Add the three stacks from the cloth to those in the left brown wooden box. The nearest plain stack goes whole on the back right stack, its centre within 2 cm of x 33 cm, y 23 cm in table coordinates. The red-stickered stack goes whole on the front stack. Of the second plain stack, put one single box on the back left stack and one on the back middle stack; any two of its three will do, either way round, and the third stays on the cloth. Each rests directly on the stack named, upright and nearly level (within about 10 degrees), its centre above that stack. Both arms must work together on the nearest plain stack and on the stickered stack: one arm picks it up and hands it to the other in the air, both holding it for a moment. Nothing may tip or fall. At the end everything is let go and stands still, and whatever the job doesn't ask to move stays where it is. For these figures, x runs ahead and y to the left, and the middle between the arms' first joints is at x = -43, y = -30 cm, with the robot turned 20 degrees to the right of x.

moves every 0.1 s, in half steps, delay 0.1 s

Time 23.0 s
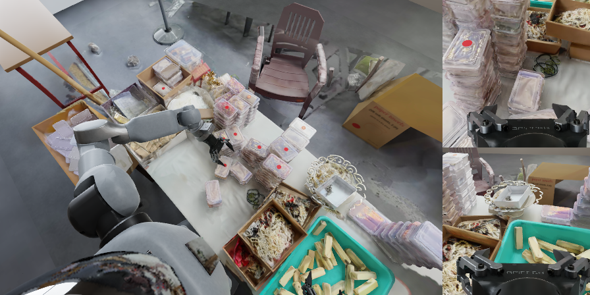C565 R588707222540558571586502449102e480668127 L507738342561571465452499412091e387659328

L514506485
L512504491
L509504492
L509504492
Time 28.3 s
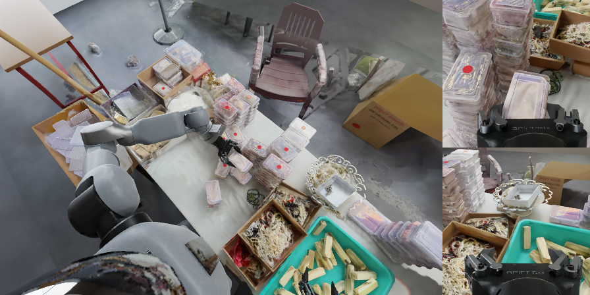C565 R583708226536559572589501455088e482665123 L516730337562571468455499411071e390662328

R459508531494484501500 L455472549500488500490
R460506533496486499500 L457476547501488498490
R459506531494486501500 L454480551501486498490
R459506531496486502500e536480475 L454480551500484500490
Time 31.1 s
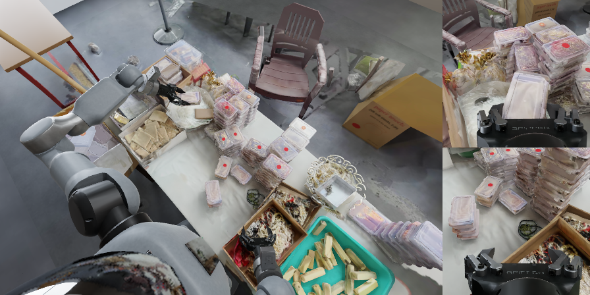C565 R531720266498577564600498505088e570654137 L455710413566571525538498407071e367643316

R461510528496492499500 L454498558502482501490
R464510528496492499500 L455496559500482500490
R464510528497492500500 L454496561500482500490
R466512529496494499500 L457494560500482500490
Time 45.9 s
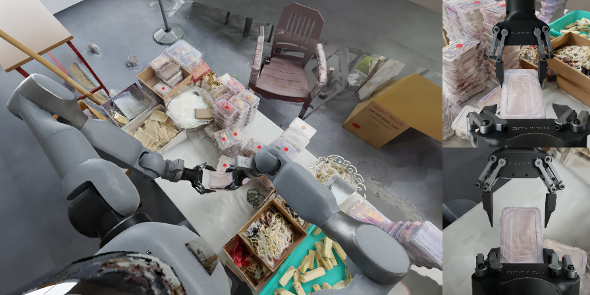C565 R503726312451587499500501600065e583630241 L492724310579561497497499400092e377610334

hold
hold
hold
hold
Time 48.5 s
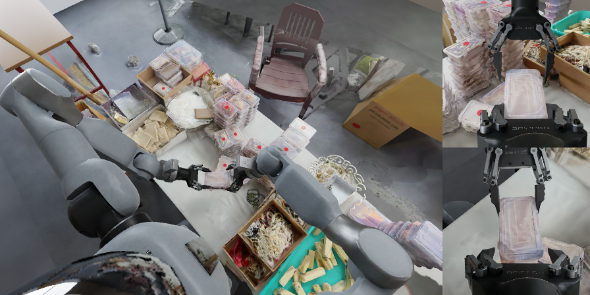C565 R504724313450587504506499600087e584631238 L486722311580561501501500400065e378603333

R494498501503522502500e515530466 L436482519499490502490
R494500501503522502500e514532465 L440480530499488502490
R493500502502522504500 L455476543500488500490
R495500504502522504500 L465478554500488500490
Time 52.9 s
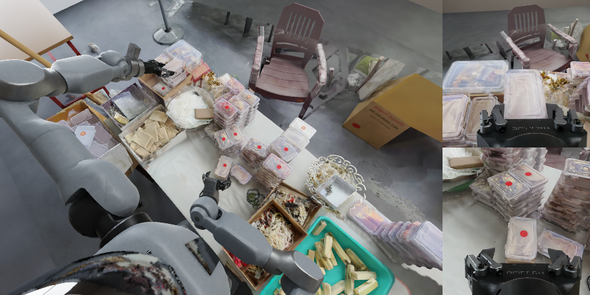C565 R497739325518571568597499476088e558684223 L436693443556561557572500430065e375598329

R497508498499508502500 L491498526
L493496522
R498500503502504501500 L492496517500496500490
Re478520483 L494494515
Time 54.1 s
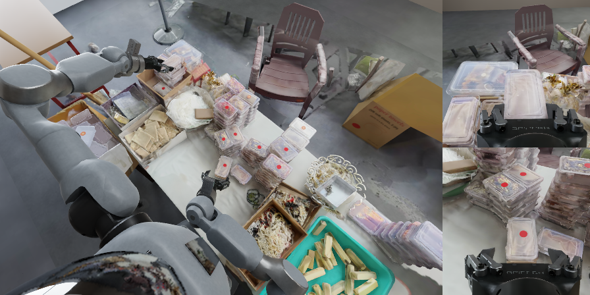C565 R496740325522571567595501469088e549692217 L434694450553561558574499433065e375604331

L498494503
L498496503
hold
hold
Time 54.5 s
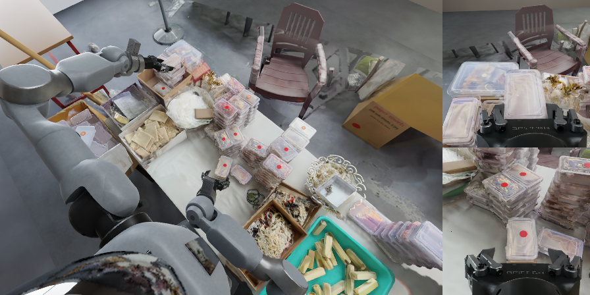C565 R496740325522571567595501468088e549692217 L434693450553561559574499433065e375604331

hold
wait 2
R506524512 L503528500
R512546524 L504558501
R514542521 L502562497
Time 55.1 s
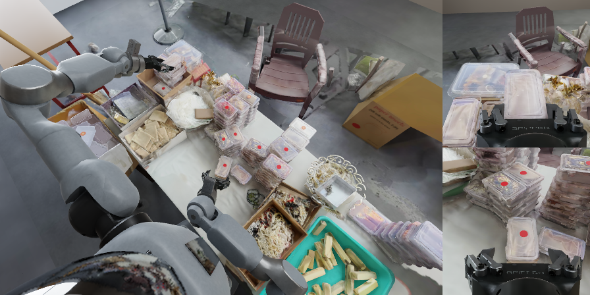C565 R497743327522571567595501469088e548692217 L434696451554560559575499433065e375606332

R508534516e483510492 L497552498
R504532518e480514490 L495540504
R503536510497498500500 L497546498
R501518508 L497528498
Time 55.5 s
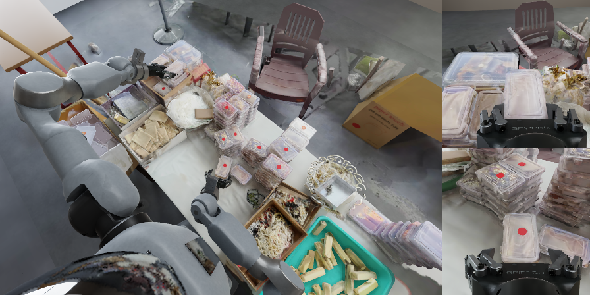C565 R499752330522571567595500469088e546693216 L435707451554560559574499433065e377613333

R501510508 L496520499
R500510510 L497522500
R501512508e488506496 L498526499
R500510507e486508495 L498522499
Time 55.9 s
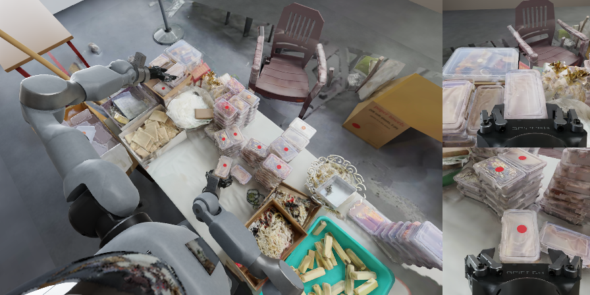C565 R500754331522571567595500470088e546694216 L435710451554560559575499433065e377615334

R495512504 L498516499
R496508505 L500516497
R498506506 L498516499
R496506505 L497516498
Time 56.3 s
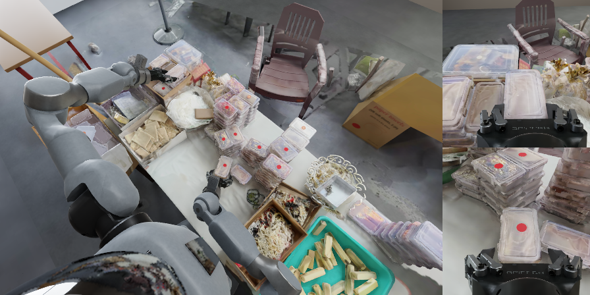C565 R500756332522571567595500470088e544694215 L435712451553560559575499433065e377617334

R496506505 L498514499
R495502504 L500512497
R495500504 L500508497
R493498502 L500504497
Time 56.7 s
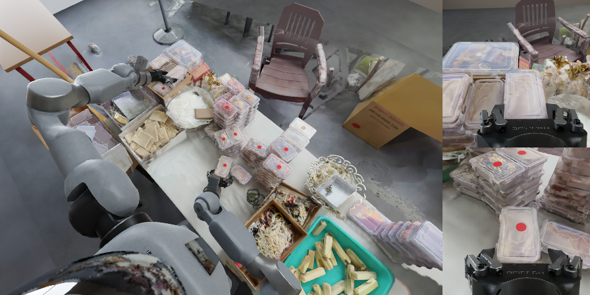C565 R501758332522571567595500469088e544695216 L434714451553561559575499433065e378619335

R493498502 L500504497
R493498502 L498504499
R493498502
R497498500
hold
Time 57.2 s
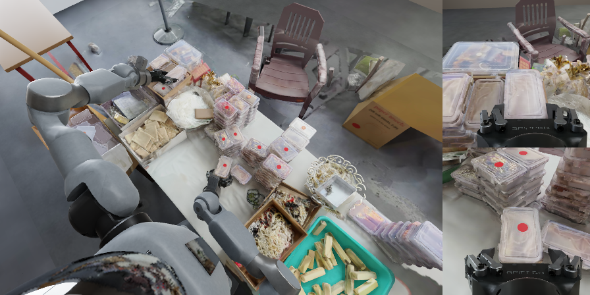C565 R500757333522571567595500469088e544695216 L434714451553561559575499433065e378619335

hold
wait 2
R500498500500500500464 L500500500500500500514
R500500500500500500464 L501500498500500500510
R500500500500500500473 L501500498500500500507
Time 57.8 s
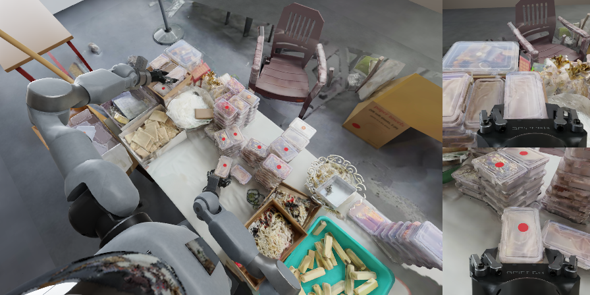C565 R500757333521571567595500470071e544695216 L434714451553561559575499433070e378618334

R500500500500500500488
R500500500500500500488
R500500500500500500488
R495464504 L490466490
R488430506 L482432481
R484412515 L478424476
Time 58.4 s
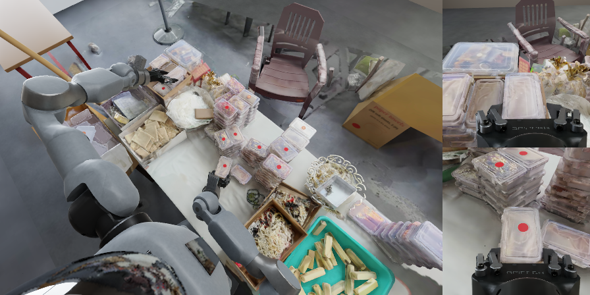C565 R499754332522572566595499469064e544694216 L433710450553561559575499434074e377614334

R482418514e488502509 L484446465
R490452510e489504502 L492480474
R492482507 L500498490
L505506494
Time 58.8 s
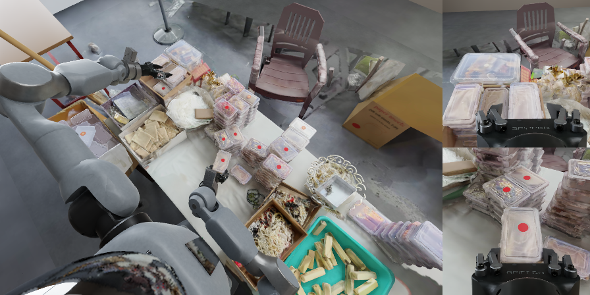C565 R497742334521571567595500470064e543694218 L429700446553561559575500434074e375601331

L502504497
hold
hold
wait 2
R500496497500490500490 L509500474500506500518
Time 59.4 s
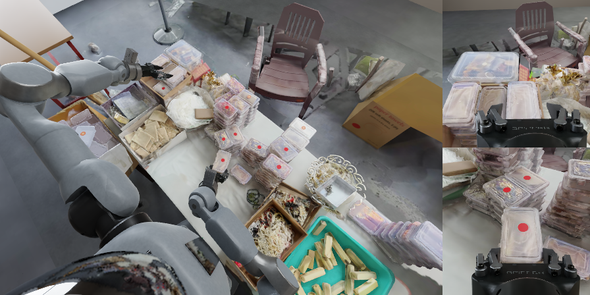C565 R497742334521571567595500470065e544694217 L430700445553561559575499433074e375600330

R500492493500480500490 L519500449499512502518
R507490490501476498490 L523504432499514502513
R506490489501474498490 L526506429499516502500
R504490488501474498490e576454505 L525508426497516500500
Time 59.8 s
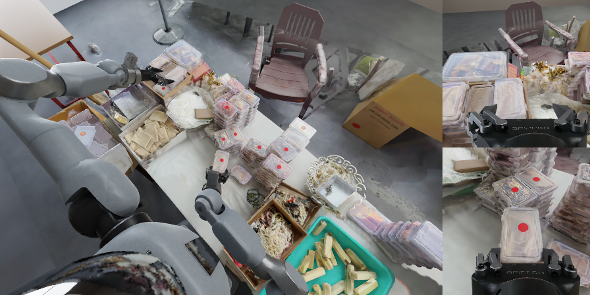C565 R496741333509571570599501486064e552690216 L433700434558561554568500427092e376594329

R506490489501474498490e579446512 L526504429499516502500
R508486493501472498490 L524506428499516502500
R507490488500474497490 L525506426497516500500
R508490489500474497490 L524506428497516500500
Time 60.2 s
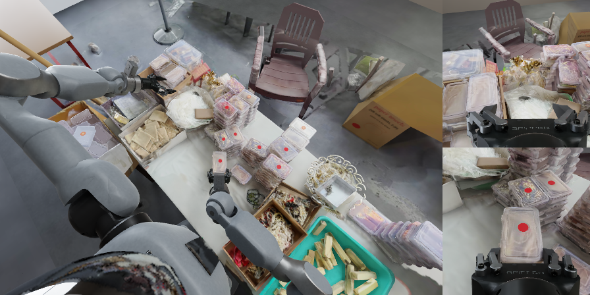C565 R496739331497571570600501503065e564682217 L437701422563561548561500420092e376589326

R504490488500472500490e565434514 L526504429499516502500
R510490490501474498490e564426518 L526506429499516502500
R512490491501474496490 L526506429499516502500
R506490489501474498490 L523506430499514502500
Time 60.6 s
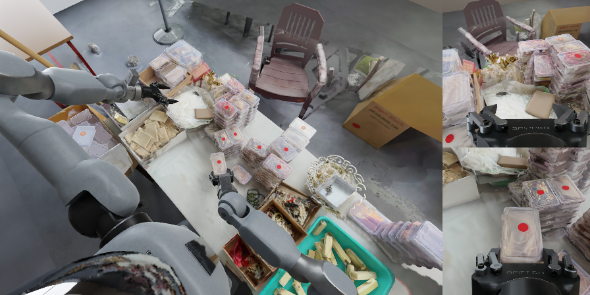C565 R496737329483571568597501523065e575671218 L442701408567562540551500414092e376584324

R508490489501474498490 L525504431499514502500
R511492488500474497490e541430516 L526506429497516500500
R510492490500474497490e537426520 L526504429498516499500
R513492492500474497490 L526506429499516502500e513478500
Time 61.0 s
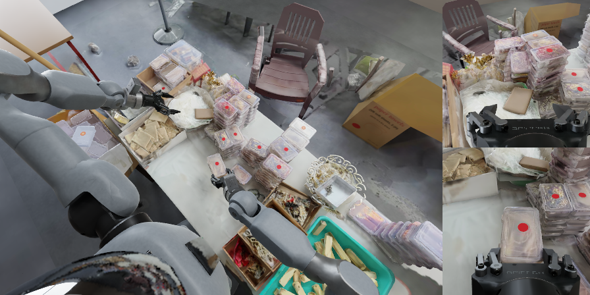C565 R496735326470571564591501542065e582660220 L446702395571563532541500409092e377580323

R513496492500474497490 L526506429499514502500e513478500
R515494494501476498490 L527506430500516500500
R513494492501476498490 L526508429499516502500
R513494492501476498490e515450514 L526506432499514502500
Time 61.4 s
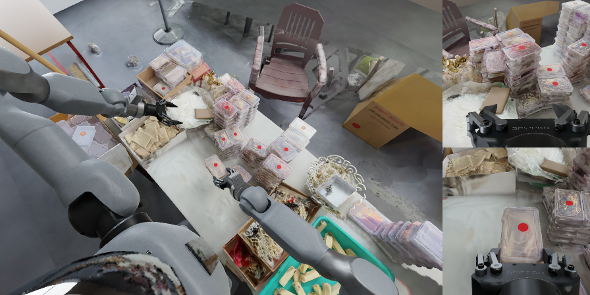C565 R496733324457571557580501559065e587650222 L451704381574563524531500405092e379577323

R512494494501476498490e512452517 L528504433500514500500
R512494494500474497490 L527508430499516502500
R508492493500474497490 L526508432499516502500
R511492496501474498490 L528506433500516500500
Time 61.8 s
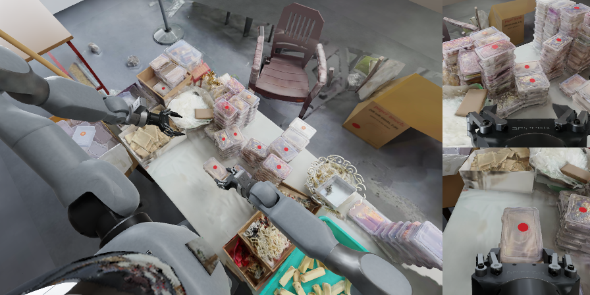C565 R497732322447571546565500576064e589641225 L456706366575564514519500402092e380575322

R508492493501474498490 L529508432500514500500e492504494
R509494494500476497490e498488509 L529508432497514500500e489506494
R506492495500474500490e497494510 L531508433497516500500
R507490498502476501490 L529510434500516500500
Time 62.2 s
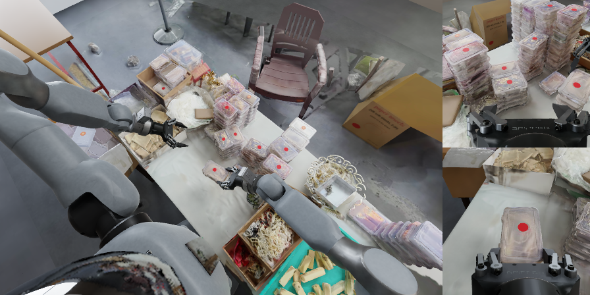C565 R497730319438571534549501587065e588636229 L461707352576565506508499400092e379575322

R508490499501476498490 L531512436500514500500
R506492495501474498490 L532512431499514502500
R506492495501474498490e491498518 L531512433499516502500
R509494494498476499490e491504516 L531510433499516502500
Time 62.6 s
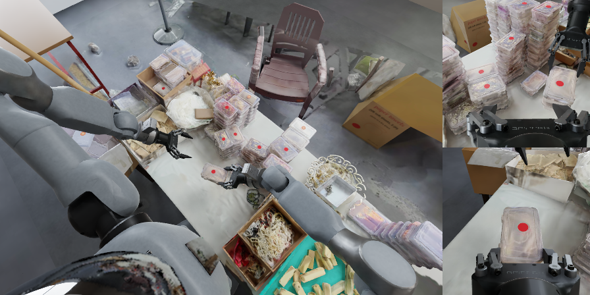C565 R498729317433572521530500595065e587634233 L467710339576565497497500400092e379577323

R504488498502476501490 L531512436500514500500
R504490498502474501490 L533512432500514500500
R505492496500474500490 L531512433499516502500
R507494498501476498490e484510521 L531510433497516500500
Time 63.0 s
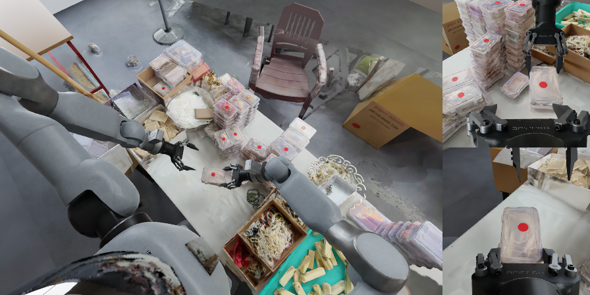C565 R498727316430571509513500599065e585634236 L472713328574566490488500401092e379580325

R506492495501476498490e485516516 L531512436500514500500
R502492501502488501490 L519506462500508500500
R500496507 L522510474498506499500
L525522476500506500500
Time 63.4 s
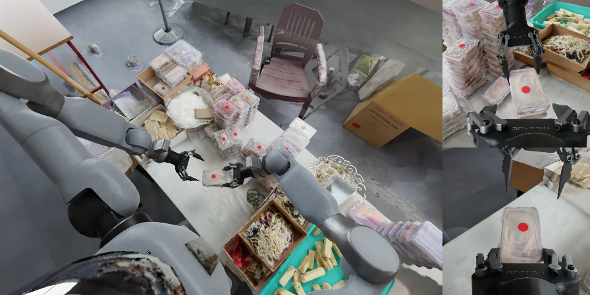C565 R499726315430571500500500600065e582636240 L477715318573566484480499402092e379585328

L526522475
Re500518493 L514512488
Re499522492 L512512494
L514516498
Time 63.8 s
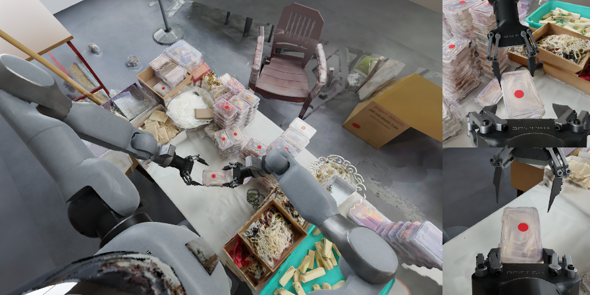C565 R498726315430571501500499600065e582637239 L481718314573566482478498403092e378592330

R504500501 L516516499
R504500501 L512512501
L509510502
Re499520492 L506510502
